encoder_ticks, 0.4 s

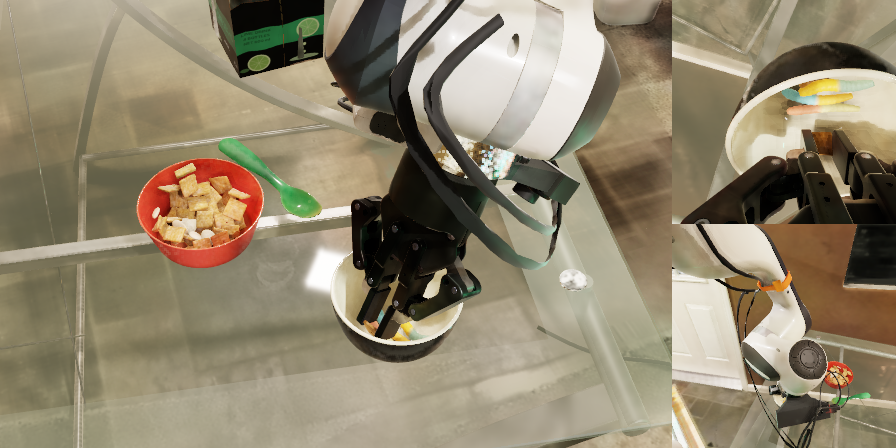R joints -21 7 4 -153 65 153 -134, 397 -86 45, 23 35 -91, -84 55 0, 19. Camera 279 406 721, 21 -64 -74, -95 -31 0
1806,2130,2089,310,2785,3788,521,19

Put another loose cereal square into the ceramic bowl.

1813,2176,2101,334,2814,3818,504,19
